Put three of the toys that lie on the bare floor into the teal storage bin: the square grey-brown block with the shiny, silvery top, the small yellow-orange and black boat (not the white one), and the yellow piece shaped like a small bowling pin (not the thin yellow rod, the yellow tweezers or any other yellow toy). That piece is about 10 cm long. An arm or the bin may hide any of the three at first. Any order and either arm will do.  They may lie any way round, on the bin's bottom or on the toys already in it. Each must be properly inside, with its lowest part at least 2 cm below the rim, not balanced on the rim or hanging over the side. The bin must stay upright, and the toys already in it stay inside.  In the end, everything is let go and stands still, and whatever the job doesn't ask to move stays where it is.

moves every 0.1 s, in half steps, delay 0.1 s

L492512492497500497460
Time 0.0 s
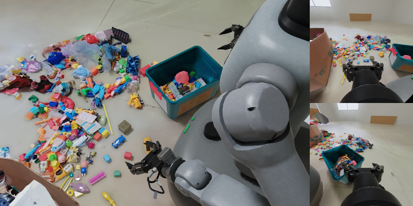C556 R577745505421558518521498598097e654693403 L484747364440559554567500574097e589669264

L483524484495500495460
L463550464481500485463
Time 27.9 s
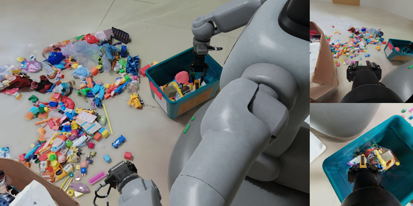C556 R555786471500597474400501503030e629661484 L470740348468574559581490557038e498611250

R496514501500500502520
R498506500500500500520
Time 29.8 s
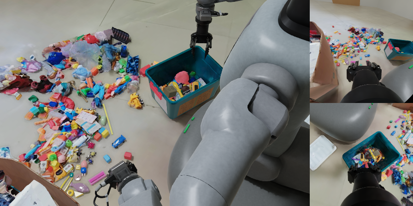C556 R554749481499597474400500503048e639645488 L470740348468574559581490557038e498611250

R497496503
R497496503
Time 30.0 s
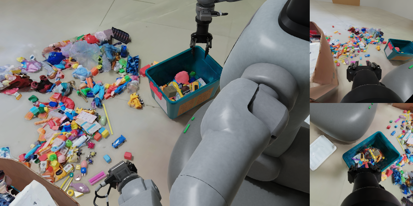C556 R554749481499597474400500503048e639645488 L470740348468574559581490557038e498611250

R497496503
R498496501
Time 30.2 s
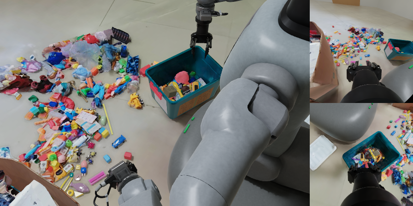C556 R554749482499597474400500503048e639645488 L470740348468574559581490557038e498611250

R498496501
hold
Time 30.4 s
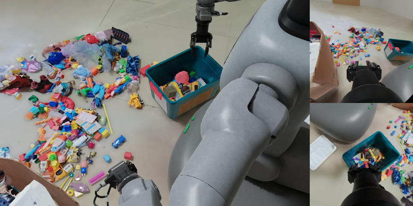C556 R554749482499597474400500503048e639645488 L470740348468574559581490557038e498611250

hold
hold
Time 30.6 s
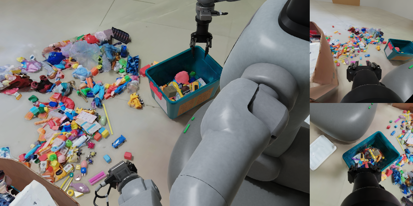C556 R554749482499597474400500503048e639645488 L470740348468574559581490557038e498611250

hold
hold
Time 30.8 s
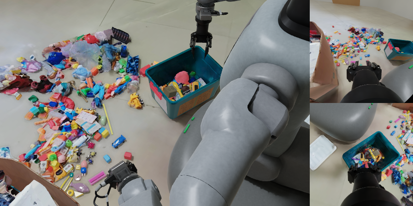C556 R554749482499597474400500503048e639645488 L470740348468574559581490557038e498611250

hold
hold
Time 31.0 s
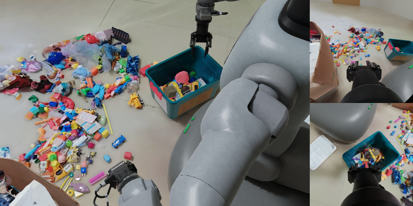C556 R554749482499597474400500503048e639645488 L470740348468574559581490557038e498611250

done
